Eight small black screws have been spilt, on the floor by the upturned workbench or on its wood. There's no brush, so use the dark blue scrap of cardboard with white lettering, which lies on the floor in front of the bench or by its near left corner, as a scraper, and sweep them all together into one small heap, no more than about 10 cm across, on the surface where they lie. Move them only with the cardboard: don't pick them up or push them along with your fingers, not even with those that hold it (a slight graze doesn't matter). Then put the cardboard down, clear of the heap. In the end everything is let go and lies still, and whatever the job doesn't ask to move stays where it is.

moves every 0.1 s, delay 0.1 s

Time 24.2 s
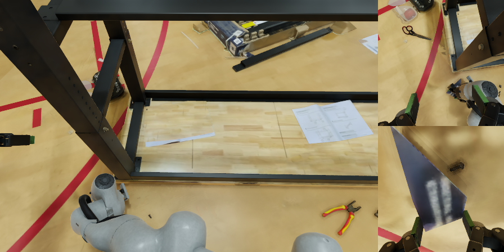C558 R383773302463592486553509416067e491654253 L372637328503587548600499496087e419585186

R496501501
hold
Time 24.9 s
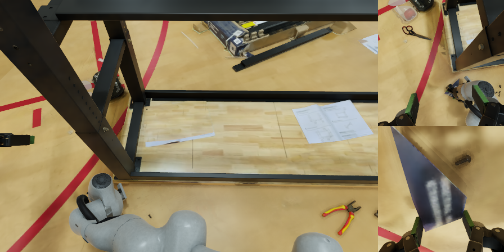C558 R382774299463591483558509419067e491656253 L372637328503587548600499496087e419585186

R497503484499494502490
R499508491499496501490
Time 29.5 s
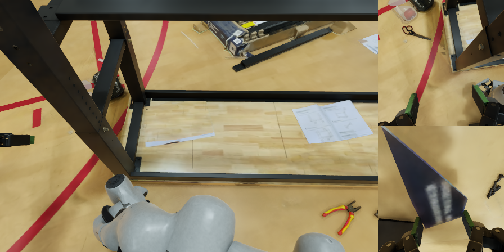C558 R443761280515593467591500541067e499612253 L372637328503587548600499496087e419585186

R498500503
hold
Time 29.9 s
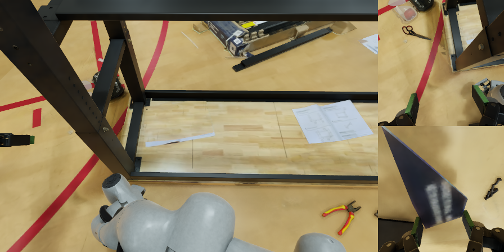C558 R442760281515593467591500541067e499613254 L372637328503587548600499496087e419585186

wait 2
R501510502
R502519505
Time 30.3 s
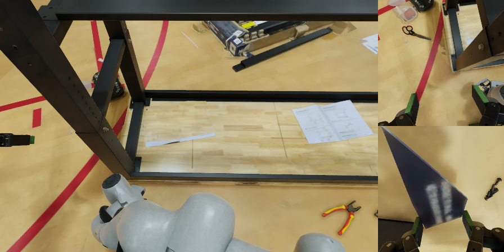C558 R442761281515593468591499541067e499614254 L372637328503587548600499496087e419585186

R501535505501500501490
R498542503501500502490
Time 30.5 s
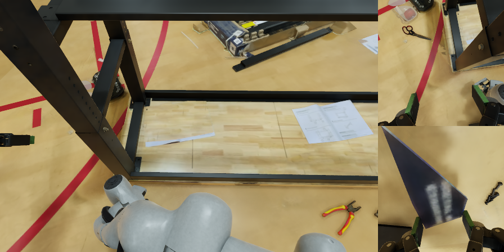C558 R443768283515594469591499541067e497618255 L372637328503587548600499496087e419585186

R496535497
R495524494501500501490
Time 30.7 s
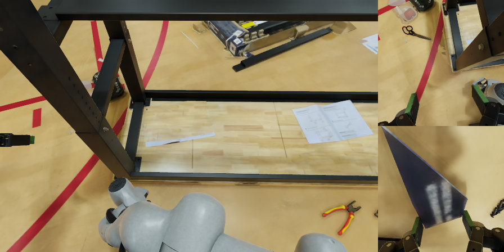C558 R443777282515594470591499541067e495623256 L372637328503587548600499496087e419585186

R495510496
R498508499
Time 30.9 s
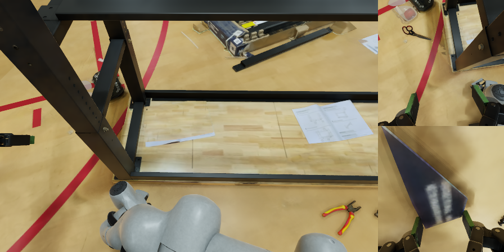C558 R442779281514594470591499541067e494626256 L372637328503587548600499496087e419585186

R500507500
R499504501
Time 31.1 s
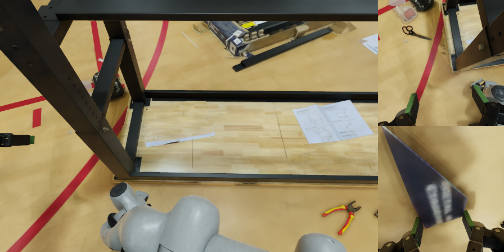C558 R443780281514594470591499541067e494627256 L372637328503587548600499496087e419585186

hold
hold
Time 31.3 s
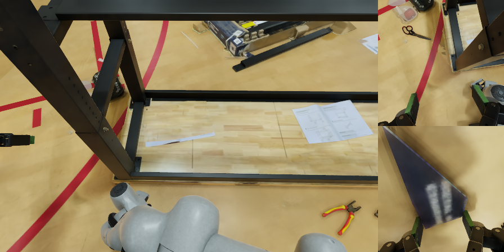C558 R443780281514594470591499541067e494627256 L372637328503587548600499496087e419585186

hold
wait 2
R499501500500500500521
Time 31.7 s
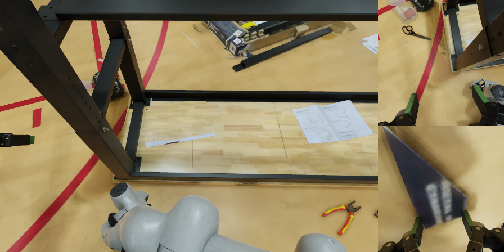C558 R442780281514594470591500541067e494627256 L372637328503587548600499496087e419585186

R499501500500500500521
R500500500500500500521
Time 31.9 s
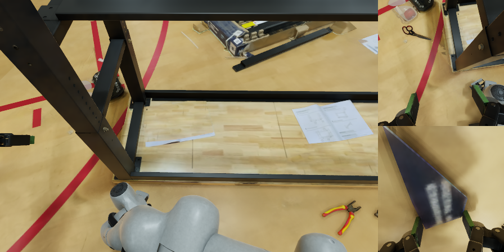C558 R442781281514594470591500541076e494627256 L372637328503587548600499496087e419585186

R501499499500500500512
R501488500
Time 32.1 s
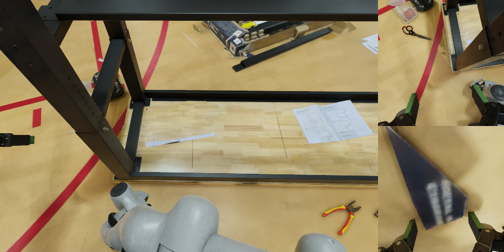C558 R442781281514594470591500541088e494627256 L372637328503587548600499496087e419585186

R501478500
R505461506503500501500
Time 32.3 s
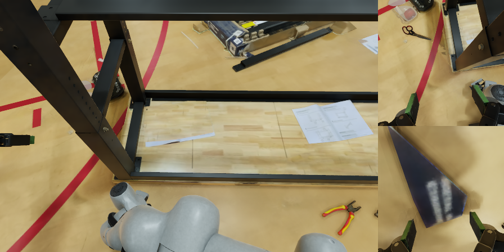C558 R442777281513594470591500541087e495624256 L372637328503587548600499496087e419585186

R511452512506499502500
R516451516509499503500
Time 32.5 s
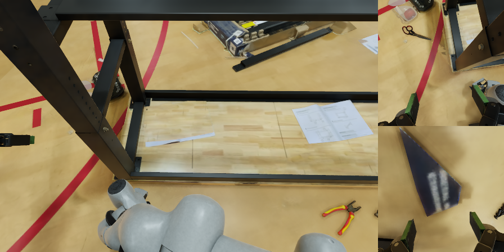C558 R443767284511596474591500541087e498616254 L372637328503587548600499496087e419585186

R517454517510500504500
R514469515508500503500
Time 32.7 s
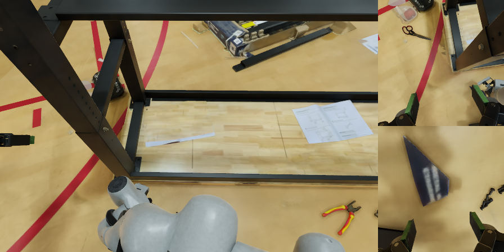C558 R446757288508598480591501541087e502607251 L372637328503587548600499496087e419585186

R510478510505500502500
R504491505
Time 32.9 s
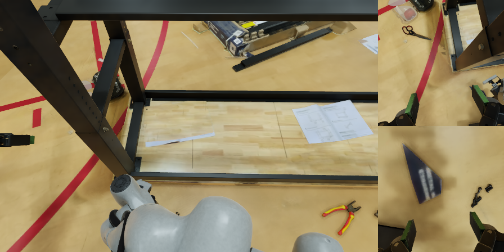C558 R448753290507598484591501541087e504602250 L372637328503587548600499496087e419585186

R503498502
hold
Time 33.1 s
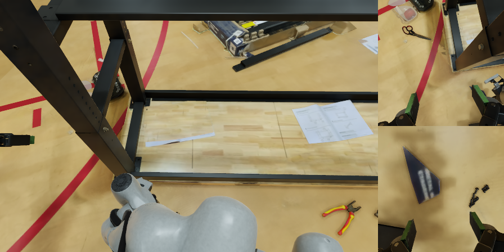C558 R448752290506599484591501541087e505601249 L372637328503587548600499496087e419585186

hold
hold
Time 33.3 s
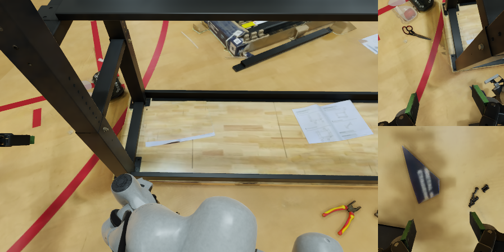C558 R448752290506599484591501541087e505601249 L372637328503587548600499496087e419585186

hold
hold
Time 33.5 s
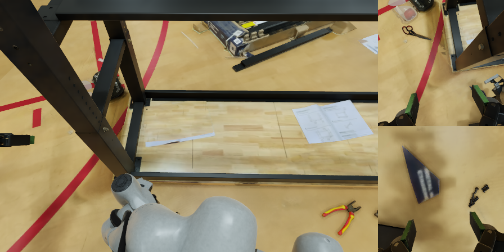C558 R448752290506599484591501541087e505601249 L372637328503587548600499496087e419585186

hold
hold
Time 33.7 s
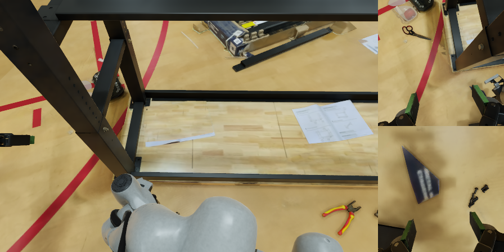C558 R448752290507599485591500541087e505601249 L372637328503587548600499496087e419585186

hold
hold
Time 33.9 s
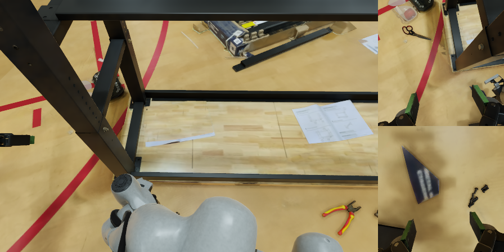C558 R448752290507599485591500541087e505601249 L372637328503587548600499496087e419585186

hold
hold
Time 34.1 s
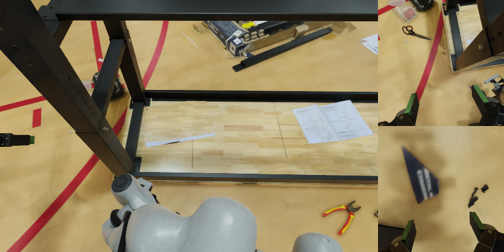C558 R448752290507599485591500541087e505601249 L372637328503587548600499496087e419585186

hold
hold
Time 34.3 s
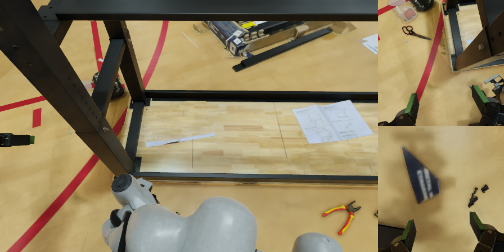C558 R448752290507599485591500541087e505601249 L372637328503587548600499496087e419585186

done
